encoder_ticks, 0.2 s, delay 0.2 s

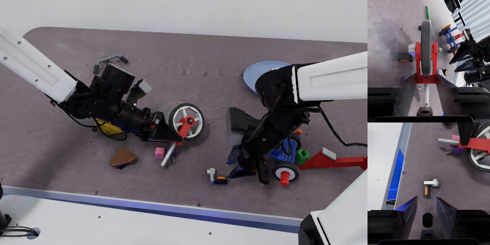R joints 20 77 40 -44 -28 -76, 184 -145 47, -6 50 -87, 99 14 1, 34. L joints -36 98 38 18 38 -23, 246 -11 51, 10 -85 -52, -54 -48 69, 34. Camera -250 -122 550, 74 13 -66, 17 -99 -1
2276,2927,2507,1545,1728,1184,34,1634,3163,2484,2250,2484,1786,34

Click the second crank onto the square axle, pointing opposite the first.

2312,2960,2474,1627,1733,1224,34,1634,3163,2483,2250,2484,1786,20
